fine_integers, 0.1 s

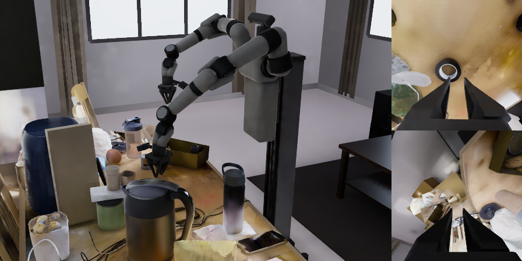R 306 -384 212, 0 1 -100, 66 75 1, 21. L 499 116 62, 4 -7 -100, -86 -52 0, 29. Camera 913 1703 845, -32 -88 -34, -94 34 0
30557,-38392,21173,11055,29405,167,2130,49909,11620,6163,26980,-15224,1083,2898

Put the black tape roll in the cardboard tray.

30540,-38366,21155,11063,29421,158,2106,49566,11461,3490,26921,-15227,1062,2926
